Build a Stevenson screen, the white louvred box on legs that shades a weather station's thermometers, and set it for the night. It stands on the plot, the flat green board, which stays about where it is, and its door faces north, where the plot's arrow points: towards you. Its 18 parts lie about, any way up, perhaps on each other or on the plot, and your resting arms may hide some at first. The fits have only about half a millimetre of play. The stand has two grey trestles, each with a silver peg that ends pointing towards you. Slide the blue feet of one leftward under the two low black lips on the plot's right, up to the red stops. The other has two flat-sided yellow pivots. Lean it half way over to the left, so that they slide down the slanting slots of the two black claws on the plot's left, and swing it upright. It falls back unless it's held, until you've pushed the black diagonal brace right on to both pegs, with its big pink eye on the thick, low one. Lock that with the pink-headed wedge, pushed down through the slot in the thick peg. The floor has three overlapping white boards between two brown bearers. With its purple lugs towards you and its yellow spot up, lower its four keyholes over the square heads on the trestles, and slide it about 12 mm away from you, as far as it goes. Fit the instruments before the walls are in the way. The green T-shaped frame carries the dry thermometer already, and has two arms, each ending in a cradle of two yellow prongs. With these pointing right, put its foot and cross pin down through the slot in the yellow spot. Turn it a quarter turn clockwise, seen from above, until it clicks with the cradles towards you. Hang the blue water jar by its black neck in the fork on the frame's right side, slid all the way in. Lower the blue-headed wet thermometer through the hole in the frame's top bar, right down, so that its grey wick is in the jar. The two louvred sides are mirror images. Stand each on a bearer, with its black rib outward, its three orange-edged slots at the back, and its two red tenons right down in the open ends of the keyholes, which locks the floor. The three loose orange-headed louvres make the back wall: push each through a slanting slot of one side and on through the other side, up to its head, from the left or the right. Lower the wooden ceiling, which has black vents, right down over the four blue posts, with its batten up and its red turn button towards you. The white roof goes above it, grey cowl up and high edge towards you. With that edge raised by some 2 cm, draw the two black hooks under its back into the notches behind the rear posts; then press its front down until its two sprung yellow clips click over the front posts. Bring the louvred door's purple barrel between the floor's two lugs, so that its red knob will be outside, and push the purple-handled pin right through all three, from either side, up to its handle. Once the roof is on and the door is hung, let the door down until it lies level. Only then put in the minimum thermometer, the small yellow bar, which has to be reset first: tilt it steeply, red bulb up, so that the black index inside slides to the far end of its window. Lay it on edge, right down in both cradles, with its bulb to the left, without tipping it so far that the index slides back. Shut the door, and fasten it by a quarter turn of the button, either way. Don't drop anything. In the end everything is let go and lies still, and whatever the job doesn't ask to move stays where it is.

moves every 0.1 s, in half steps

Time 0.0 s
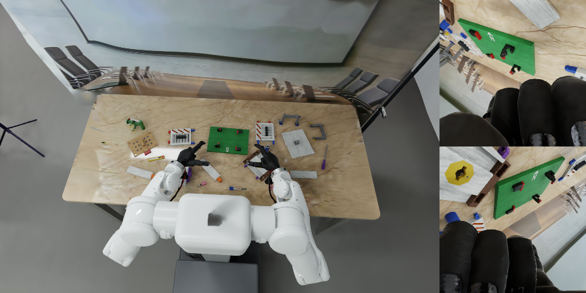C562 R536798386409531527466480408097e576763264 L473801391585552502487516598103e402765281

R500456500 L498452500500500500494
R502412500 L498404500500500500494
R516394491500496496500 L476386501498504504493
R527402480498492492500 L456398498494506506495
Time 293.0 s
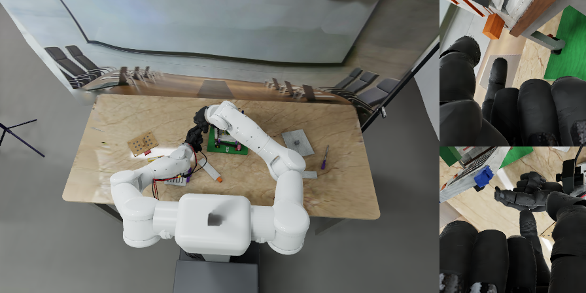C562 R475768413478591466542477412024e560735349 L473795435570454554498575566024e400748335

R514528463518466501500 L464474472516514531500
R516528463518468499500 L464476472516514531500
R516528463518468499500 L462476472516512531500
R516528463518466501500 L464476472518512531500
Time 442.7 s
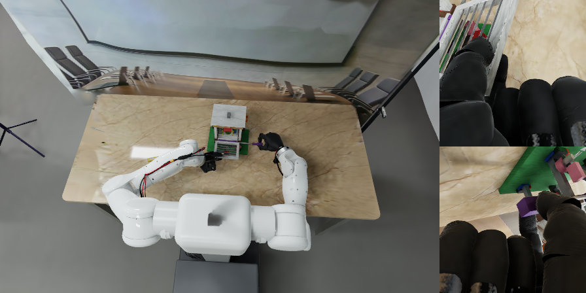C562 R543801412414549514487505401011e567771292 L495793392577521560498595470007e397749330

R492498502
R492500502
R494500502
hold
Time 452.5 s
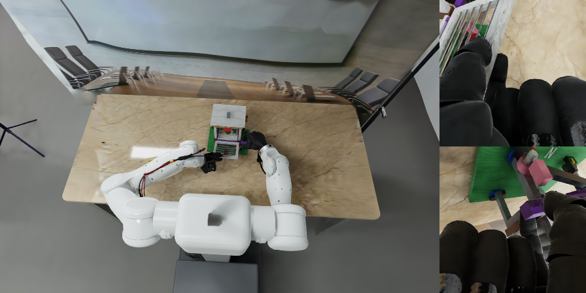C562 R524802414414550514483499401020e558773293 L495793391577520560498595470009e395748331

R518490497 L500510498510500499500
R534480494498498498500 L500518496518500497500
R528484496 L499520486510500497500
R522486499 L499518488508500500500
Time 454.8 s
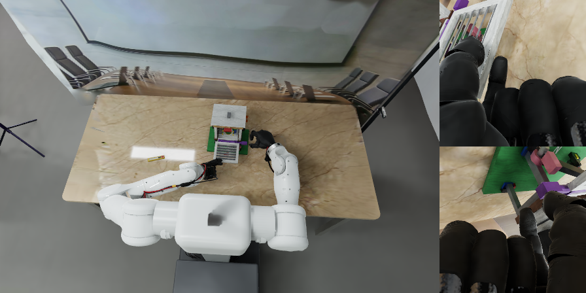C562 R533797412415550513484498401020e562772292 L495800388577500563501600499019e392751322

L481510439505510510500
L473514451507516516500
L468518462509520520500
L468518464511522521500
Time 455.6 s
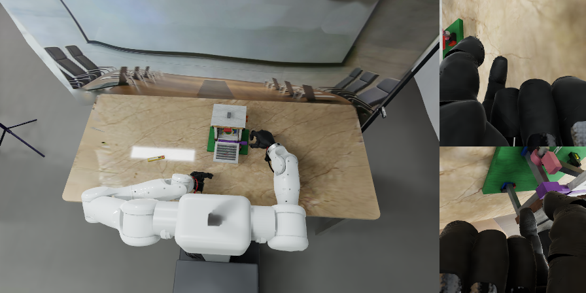C562 R533797412415550513484498401020e562772292 L482805370590516540475595518019e380741317

L450502493509520524500
L450500495509518524500
L448498497509518524500
L444498501509518524500
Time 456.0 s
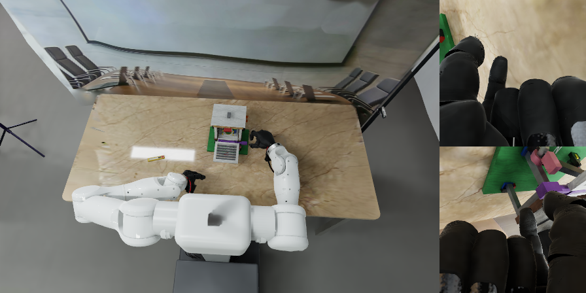C562 R533797412415550513484498401020e562772292 L472805369591529528463588528019e375734315

L440496505509518524500
L438496503509518526500
L438494505507518526500
L440494505507518526500
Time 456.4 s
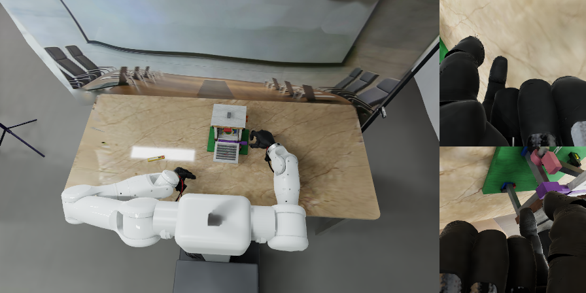C562 R533797412415550513484498401020e562772292 L460805369588544518452579540019e371726313

L438494507509518526500
L438496503507518526500
L438496503507518526500
L438494505509518524500
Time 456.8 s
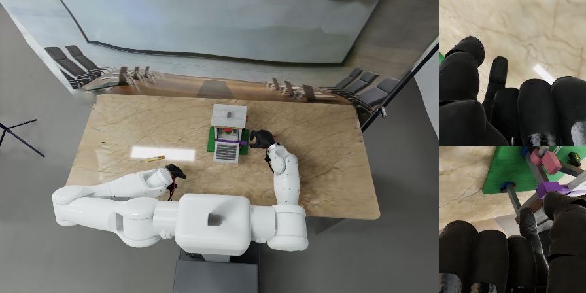C562 R533797412415550513484498401020e562772292 L448804370580559509446566552019e368719309

L438496503509518526500
L436496504507516526500
L438496503507518524500
L436496504507518526500
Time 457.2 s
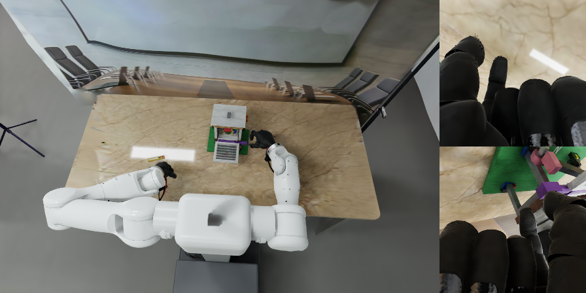C562 R533797412415550513484498401020e562772292 L438803371571570503444554563019e366714306

L436496502507516526505
L438496503507516526505
L438496503507516526500
L436496504507518526500
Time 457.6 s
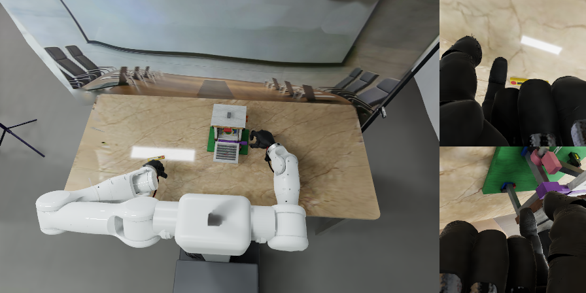C562 R533797412415550513484498401020e562772292 L426802371557582499445539573022e365709301

L436496502507518526500
L434498502507516526500
L436500502507514524500
L436502502507514524500
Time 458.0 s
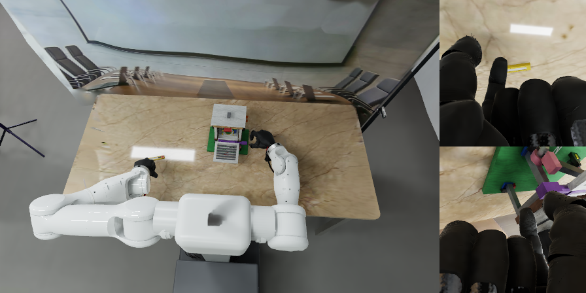C562 R533797412415550513484498401020e562772292 L414801372541591498450524583022e365704297

L438502503505514524500
L440504505505512522500
L437508517505514524500
L429512524506516528500
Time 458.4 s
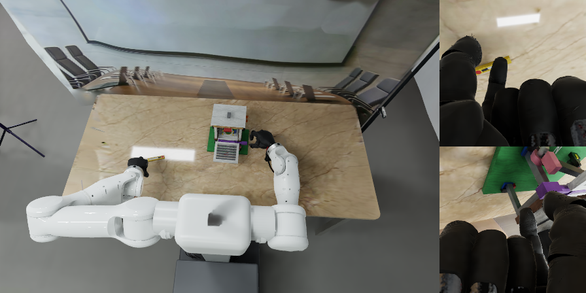C562 R533797412415550513484498401020e562772292 L401802375522597499459511590022e364702295

L447510519505508520500
L457518526503506516500
L458524542503508518500
L454524547503506518500
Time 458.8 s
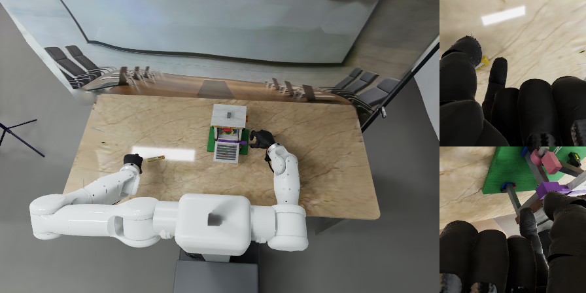C562 R533797412415550513484498401020e562772292 L392806381509600500464503593022e365705298

L481528553503506516500
L503532562503504512500
L513520545502502506500
L526512541502500502505
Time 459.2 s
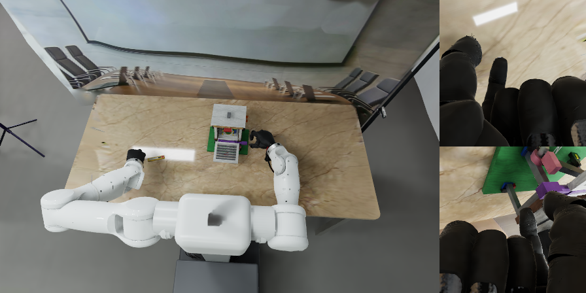C562 R533797412415550513484498401020e562772292 L392811390502600501466500594024e366713305

L538514544502500502505
L549516549
L528508531
L521504525
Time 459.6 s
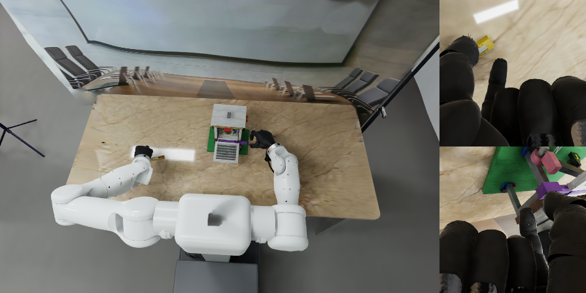C562 R533797412415550513484498401020e562772292 L399814396501600502467499594026e369719311

L519506525
L527506527
L521504521
L515504517
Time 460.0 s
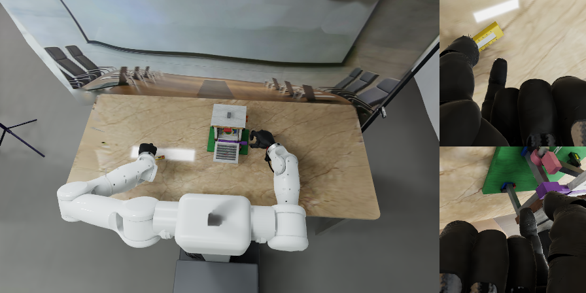C562 R533797412415550513484498401020e562772292 L404815400501600502467499594026e371722314

L511504513
L509504514
L509502514
L509502512
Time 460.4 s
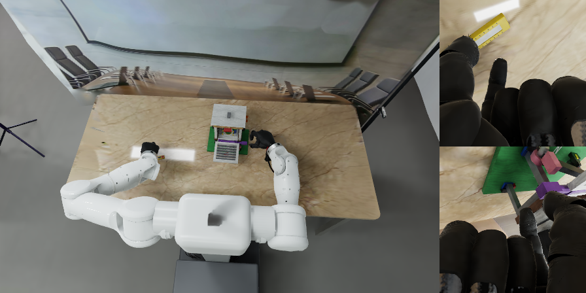C562 R533797412415550513484498401020e562772292 L406816402501600502467499594026e372724316

L509504512
L504502508
L500500504
hold
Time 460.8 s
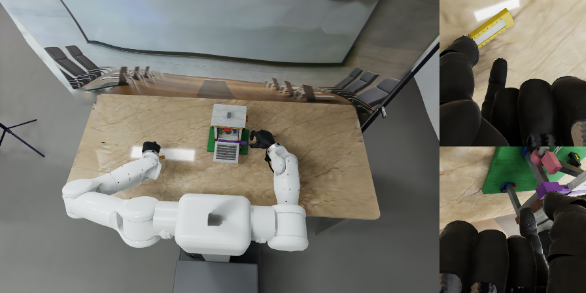C562 R533797412415550513484498401020e562772292 L407816403501600502467498594026e373725317

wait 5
L490524503
L484544503500502500500
L486542497
L490532495
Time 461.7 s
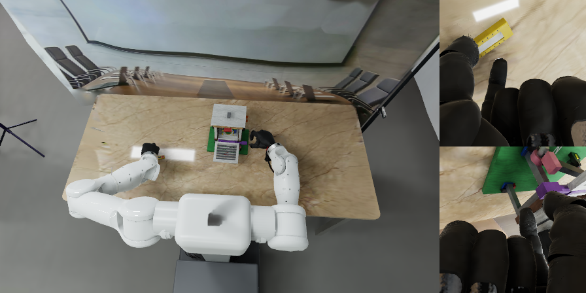C562 R533797412415550513484498401020e562772292 L404822404501600503467498594026e374728318

L492528496
L498522496
L504514498
L508508502498502498491
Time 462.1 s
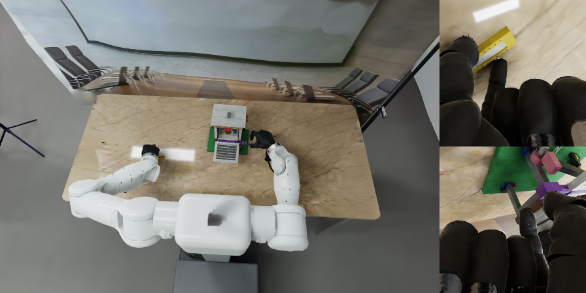C562 R533797412415550513484498401020e562772292 L404825404501600502467498594026e375729319

L508508502498502498491
L506508502500500500478
L502506498500500500482
L502504496498500500489
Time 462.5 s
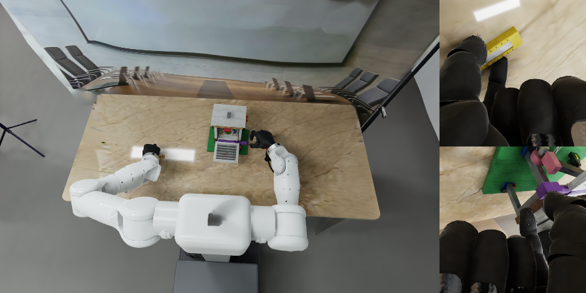C562 R533797412415550513484498401020e562772292 L405826405501600503468498595015e375730319

L500504496498500500489
L500504496498500500489
L500484496
L500464496
